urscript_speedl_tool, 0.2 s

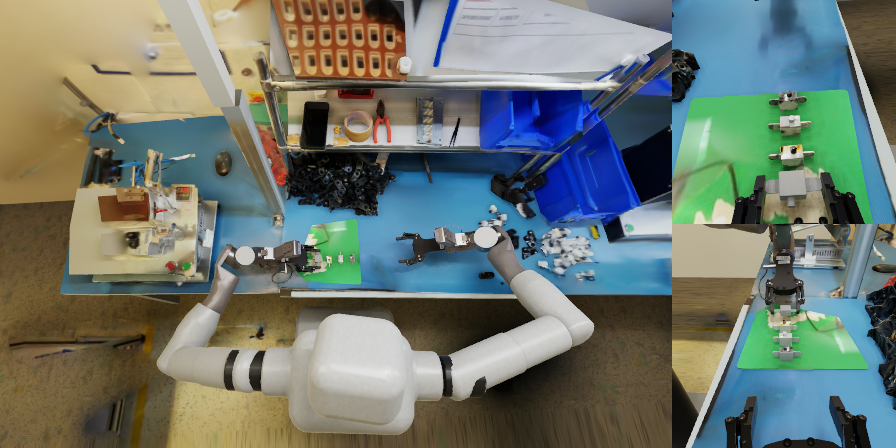R 207 1104 276, -94 35 -5, -6 0 100, 69. L -75 1166 260, 86 51 6, 5 2 -100, 51. Camera 1203, -1 95 32, 100 1 0

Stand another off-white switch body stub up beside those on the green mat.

speedl(in_tool([0.000, 0.000, 0.000, 0.00, 0.00, 0.00]), a=5) # right
rq_move(2) # right
speedl(in_tool([0.009, -0.058, 0.022, 0.12, -0.23, 0.52]), a=5) # left
rq_move(217) # left
